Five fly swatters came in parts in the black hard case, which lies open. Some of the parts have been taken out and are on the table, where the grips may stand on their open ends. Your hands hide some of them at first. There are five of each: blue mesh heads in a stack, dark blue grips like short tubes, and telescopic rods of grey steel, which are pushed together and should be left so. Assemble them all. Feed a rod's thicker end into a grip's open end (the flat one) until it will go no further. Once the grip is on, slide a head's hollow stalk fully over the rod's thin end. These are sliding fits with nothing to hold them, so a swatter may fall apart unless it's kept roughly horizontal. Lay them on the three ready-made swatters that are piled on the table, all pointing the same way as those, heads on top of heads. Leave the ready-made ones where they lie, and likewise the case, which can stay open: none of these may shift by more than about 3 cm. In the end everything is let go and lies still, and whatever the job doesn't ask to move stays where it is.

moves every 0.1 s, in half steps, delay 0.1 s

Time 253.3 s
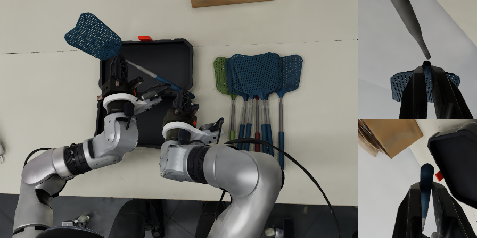C573 R467681313503539592449580468012e501629261 L438669328488520597425562479007e400665265

L506508496
L504508496
L504510496e504490504
L504510496e504488506
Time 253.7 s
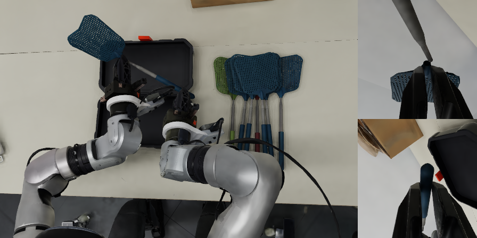C573 R467681313503539592449580468012e501629261 L440669328488519597425562479007e401665266

L500512498
L496516500
L496514500
L494514500
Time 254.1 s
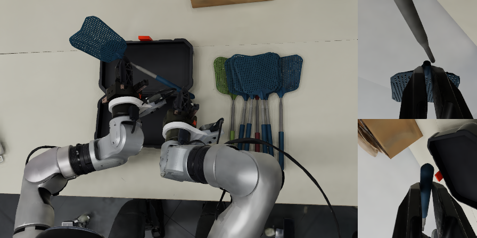C573 R467681313503539592449580468012e501629261 L440669327489518598425562479007e401664266

L496514500
L496516500
L496516500494498496493
L498516498491498490493e500492502
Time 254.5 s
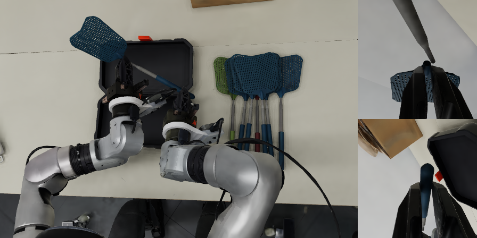C573 R467681313503539592449580468012e501629261 L440670327489518598425563480007e401664266

L498516498485500479493e498492502
L500516496481500473493
L500516496476500467493
L500514498476498465493
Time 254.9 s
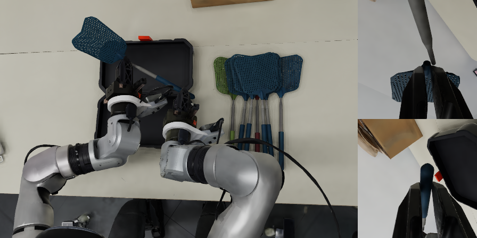C573 R467681313503539592450580468012e501629261 L441670327492526596433570476007e401663267

L502514496476500463493
L502516496476500463493
L500514496483500477493
L496512498489498489493
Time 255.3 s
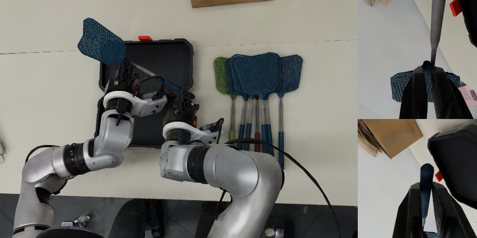C573 R467681313503539592449580468012e501629261 L442670326499537593448579468007e401663266

L496512500494498498493
L496512500
L496512500
L496512498
L496510498
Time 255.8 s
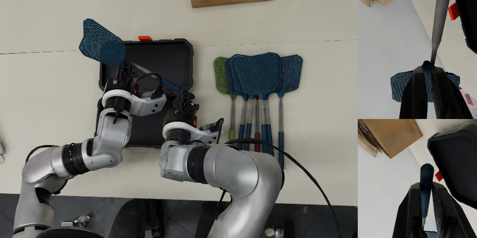C573 R467681313503539592449580468012e501629261 L442670326500539592451580466007e401663266

L496510498
L498508498
L498506500
L498506500
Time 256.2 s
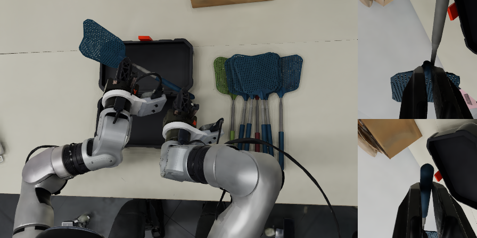C573 R467681313503539592449580467012e501629261 L442671326500540592451580465007e401663266

L498504500
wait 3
L498492502
L494484502502500504493
L488480507507500512493
L486478509511500517493
L486478509515502523493
L486478509517500525493
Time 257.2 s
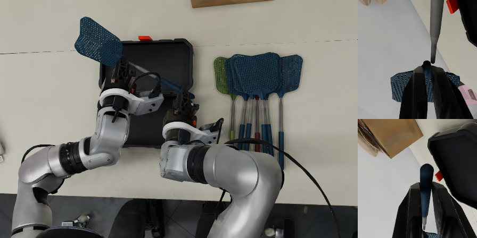C573 R467681313503539592449580468012e501629261 L440670327497538592445576466007e399662266

L488480509517500523493
R498506496 L502478506521504523493
R498506496 L506480504523504527493
R498504498 L508482502521504525493
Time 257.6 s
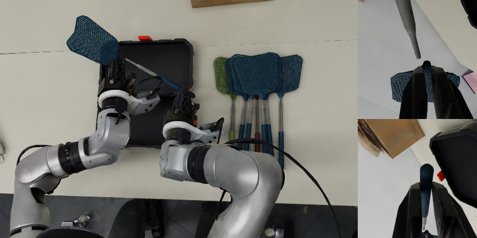C573 R468681313503538592449580469012e501629261 L437671328491532594434569470007e398662266

L510482501519504521493
L510480501515504513493
L510480503510504505493
L510478503508504502493
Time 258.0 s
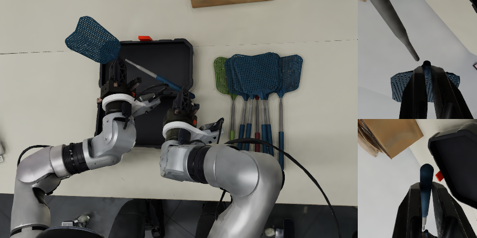C573 R467681313503539592449580468012e501629261 L437672328488525596427563474007e399662266

L510478501508504500493
L510478501508504498493
L510478501508504498493
L508482502506502498493
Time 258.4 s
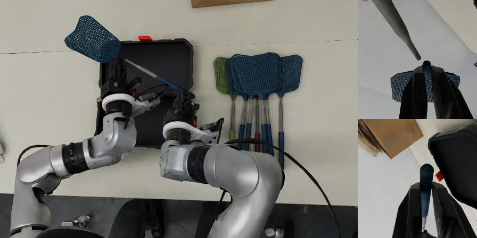C573 R467681313503539592449580468012e501629261 L437671328488524596426562475007e399662266

L506488502
L504492500
hold
hold
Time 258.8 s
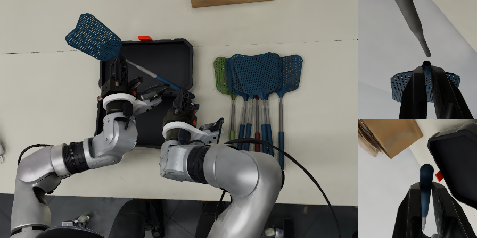C573 R467681313503539592449580468012e501629261 L438669328489522597426563477007e399661267

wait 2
L500506500
L502510500
L504512500
L504514498
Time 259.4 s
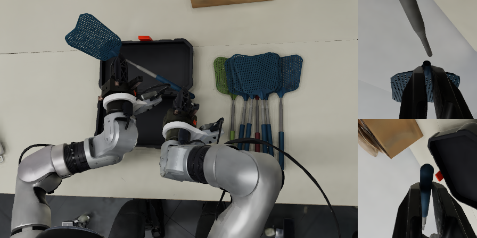C573 R467681313503539592449580468012e501629261 L438669328489521597427564477007e400662267

L502512498
L502512498
L502510498
L500510498
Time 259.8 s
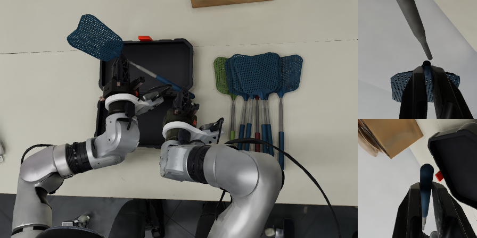C573 R467681313503539592449580468012e501629261 L439669328489521597427564478007e400662267

L498510498
L498508498
L498508498
L498506498
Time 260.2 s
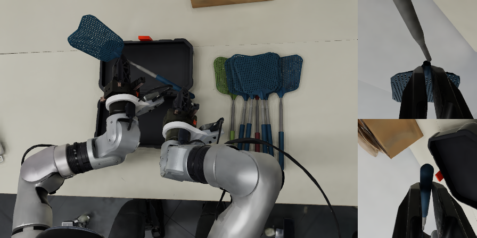C573 R467681313503539592449580468012e501629261 L439670328489521597427564478007e400662267

L500504498
hold
hold
hold
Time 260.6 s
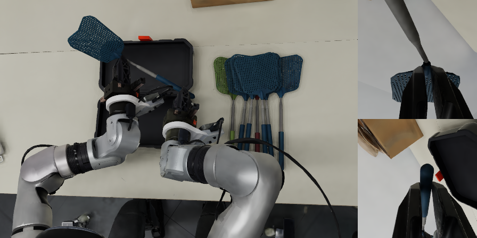C573 R467681313503539592449580468012e501629261 L439671328489522597426564477008e400662267

L502502500
L504502500
L506502500
L504502500
hold
L500502500
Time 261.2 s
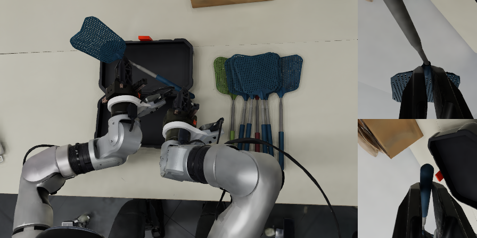C573 R467681313503539592449580468012e501629261 L440671328489522597426564477008e401663267

hold
L500504500
hold
hold
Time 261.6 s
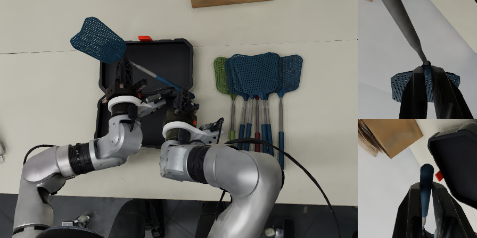C573 R467681313503539592449580468012e501629261 L440671328489522597426564477008e401663267

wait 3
L500502500
L502502500498502494492
L504504498493502488492
L504504498489502481492
L502502498485500475492
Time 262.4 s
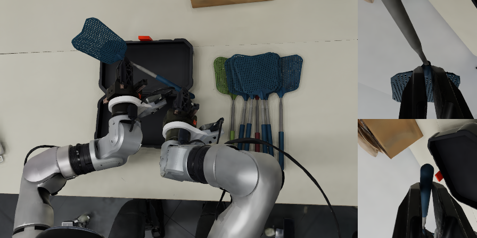C573 R467681313503539592449580468012e501629261 L440672327490524597428566477008e401663266

L504504498482500469492
L504502498480500467492
L504502498480502465492
L506504496480502465492
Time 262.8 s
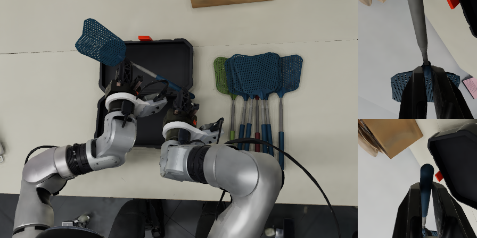C573 R467681313503539592449580468012e501629261 L441672327495534594440574470008e401664266

L504500498487502477492
L502500498493500488492
hold
hold
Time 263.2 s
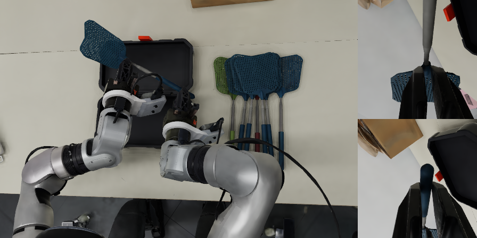C573 R467681313503539592449580468012e501629261 L442673327500541591449579465008e400664266

hold
L506500498
L508502496
L510502495
L510502495
L508502496
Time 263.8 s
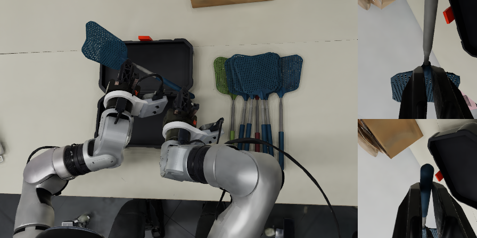C573 R467681313503539592449580468012e501629261 L443673326500541591451579464008e401664266

L508502496
L508500498
L508500498
L506500498500504500514
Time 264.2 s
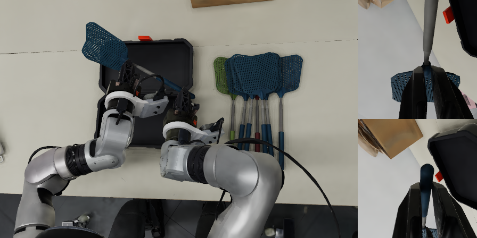C573 R467681313503539592450580468012e501629261 L443673326500541591451579464008e401665266

L506500498500504502512
L506500498500502500509
hold
hold
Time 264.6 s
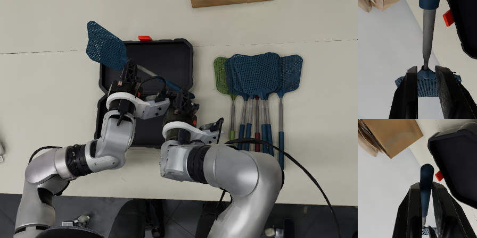C573 R467681313503539592449580468012e501629261 L444673325501541591450579465018e402665266

L496498502
L494494496
L490490493
L478480495500500500505
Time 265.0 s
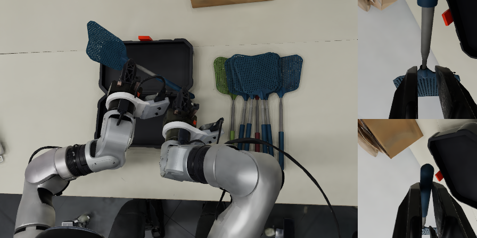C573 R467681313503539592449580468012e501629261 L443673325500542591450579464018e401664266

L468474500500502500505
R512500491496506504490 L456468498
R523498483490512509490 L454466496
R540500468485522517490 L451470487491500490500
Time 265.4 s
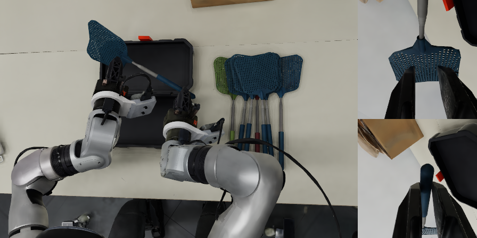C573 R469681313504539592448579468012e502629261 L436669325499541591450579464023e395662265

R546500460481528521490 L449480479481498483500e449470485
R550504453477532525490 L460496472471496476505e459472486
R548506451477532527490 L470508470466494472505
R548514451478532529490 L482516469464496468505
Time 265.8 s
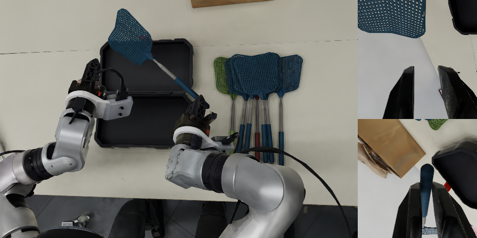C573 R478680307515549586433569472012e509627255 L427666322501551586458578454026e387657263

R544520452478530531490 L478514471466494468500
R540528454480528533490 L476516471464492470500
R538532456482528535490 L478512471464492470500e475478485
R534538456482526537490 L476514471464492470505e473474483
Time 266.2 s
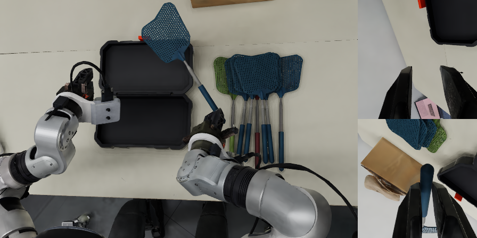C573 R488682300520561577417552480012e517627247 L424668317508566574473573438029e383656260

R536540454482526537490 L476516469464492470505
R534542454482526537490 L482518469464494468505
R534542454482526537490 L478514469464492470500
R532544454482526537490 L476512471464492470500e477488479
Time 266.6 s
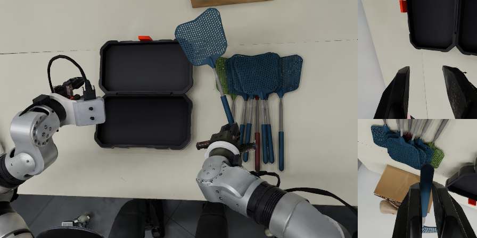C573 R496687294518571568406532492012e523630238 L420670312518578560488562423035e379654258

R534542454482526537490 L476512471464492470500e475484477
R532548454480526537490 L478514469464492470506
R532552454480526537490 L482514471464494468506
R520572465479518527490 L478512471466494470506
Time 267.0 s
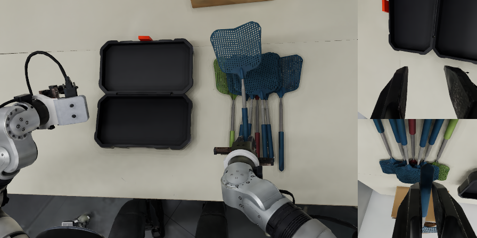C573 R503693287513580559401511507012e527632229 L415671307529585544502546411039e375652254

R511580479481510517490 L479508475471494474500e481488477
R501572490485504511490 L485504481477494479500e483480479
R504558496490504505490 L487508479477496481500
R502552496492504502490 L491512480477496481500
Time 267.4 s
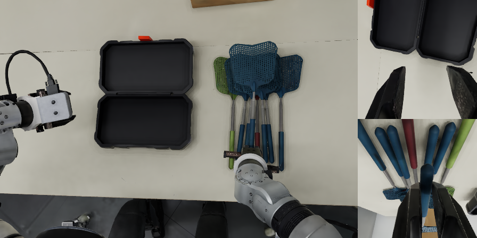C573 R505705284508586550401502513012e527634231 L412672303539586532511530405043e372651251

R498548494492500502490e499522526 L487510483479496481500
R502534494494502502490e501520514 L491504486485496485500
R498516500 L487504485483496485505e489482485
R492502504 L487504485483496485505e489478483
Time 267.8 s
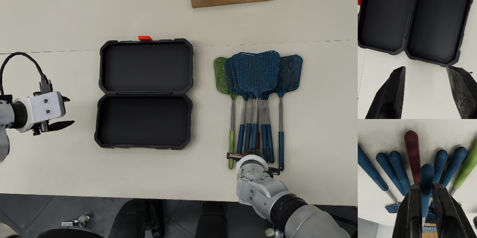C573 R506712284509588547401503514012e526636235 L410674301546586524515519403044e371650249

R496506494 L487508485481496485500
R496506492 L493510484483498485500
R496508492 L489506485483496485500
R496508492 L489506485483496485500
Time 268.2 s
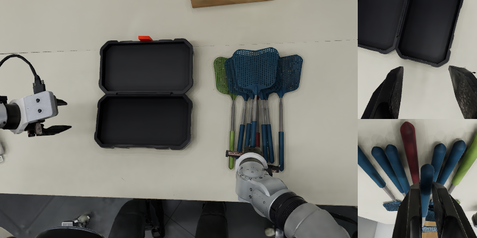C573 R506712285509588548401502514012e526637235 L408675299552584517518508402048e370648247

R498506494 L491500488487496487500e495486490
R498502496 L494500494492498492500e496484492
R500502496 L498502496496500496500
L502506498
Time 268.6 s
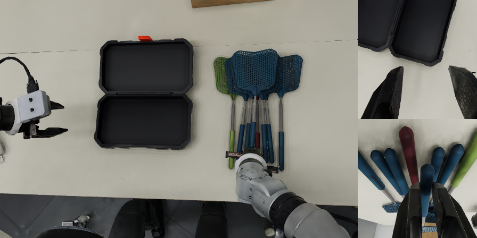C573 R506712284508588547401502513012e526637236 L406675297556582512520501402048e369647246

L500500498
hold
hold
hold
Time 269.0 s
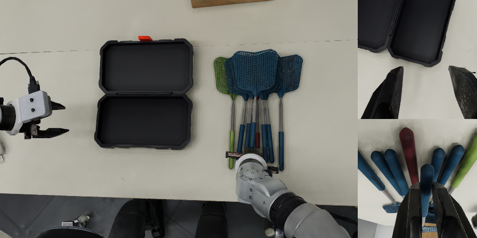C573 R506713284508588547401502514012e526637236 L407675297556582512520501402048e369646246

hold
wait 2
R500504500496500500490
R500508502492500502490
R498512504488500503490
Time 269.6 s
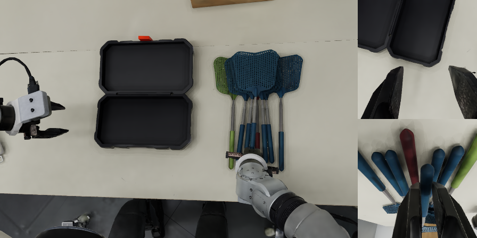C573 R506713284508589546401502514012e526637236 L407675297557582512520500402048e369646246

R496510508488500503490
R496508508488500503490
R496508508490500503490
R496502508494500500490
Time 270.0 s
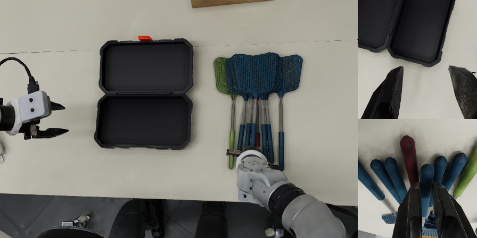C573 R506716284507592538401502514012e525637239 L407675297557582512520500402048e369646246

R496498506
R496496504500498500514
R496498504500498500511
R496496506502498502509
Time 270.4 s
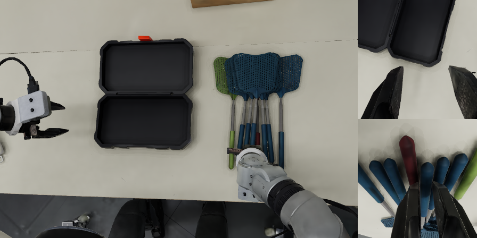C573 R506716284507593536401502514018e525637240 L407675297557582512520500402048e369646246

R496498504
R496498504
hold
hold
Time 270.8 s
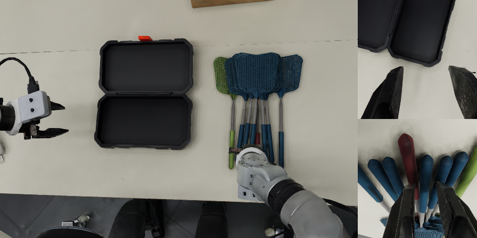C573 R506716285506593537401501514022e525637240 L407675297557582512520500402048e369646246

hold
R500488498
R500480496
R499462488498500498505
R499450482496500498505
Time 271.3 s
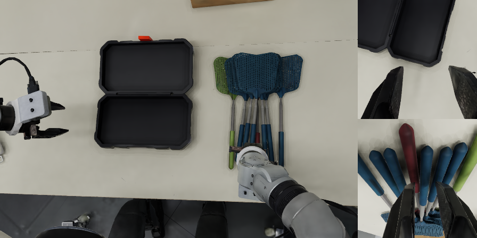C573 R506713285506592538401501514023e525636238 L407675297557582512520500402048e369646246

R499444482496500500509
R497448484496500500507
R495434488496500500515
R495416488496500500512
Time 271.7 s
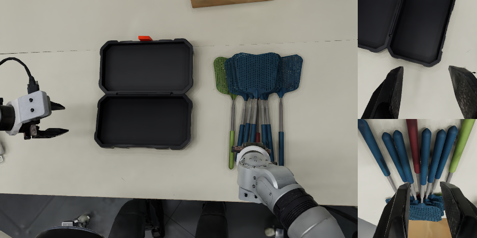C573 R506702284508592539401502514034e526633232 L407675297557582512520500402048e369646246

R495420488494500502513
R495436486494498502508
R499466490494500500505
R500486494
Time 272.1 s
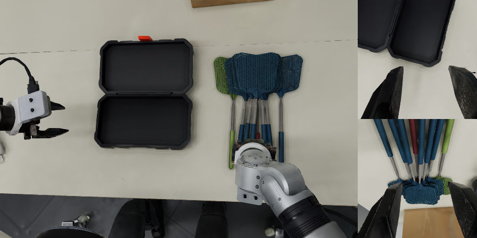C573 R506689283507592538401502514049e527631227 L407675297557582512520500402048e369646246

hold
hold
hold
hold
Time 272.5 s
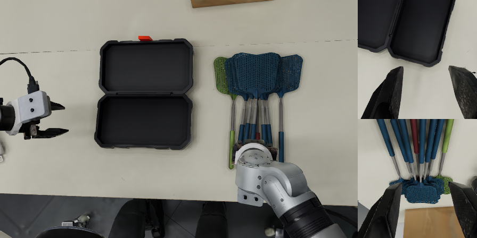C573 R506688283507592537401502514050e527631226 L407675297557582512520500402048e369646246

hold
hold
hold
hold
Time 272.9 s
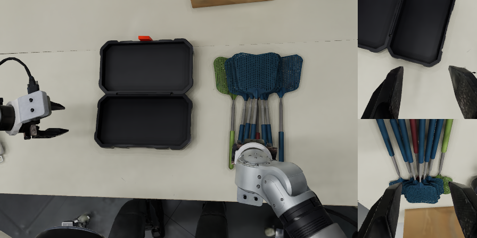C573 R506688283507593537401502514050e527631226 L407675297557582512520500402048e369646246

hold
hold
hold
hold
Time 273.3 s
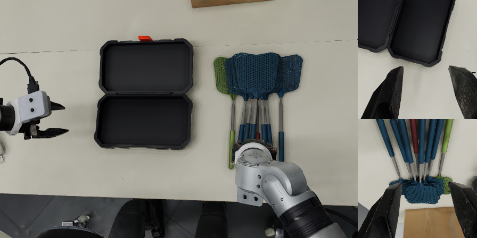C573 R506688283507593537401502514050e527631226 L407675297557582512520500402048e369646246

hold
hold
hold
hold
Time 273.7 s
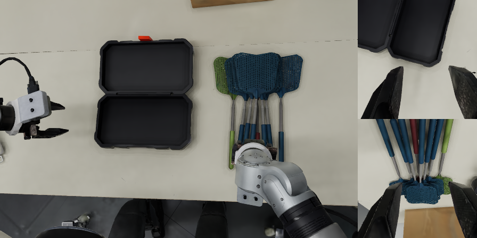C573 R506688283507593537401502514050e527631226 L407675297557582512520500402048e369646246

hold
hold
hold
hold
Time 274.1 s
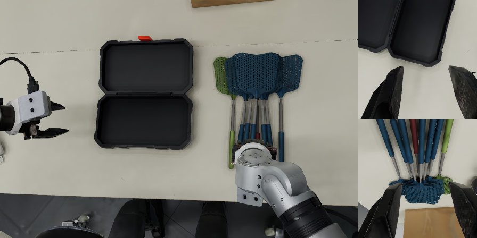C573 R506688283507593537401502514050e527631226 L407675297557582512520500402048e369646246

done
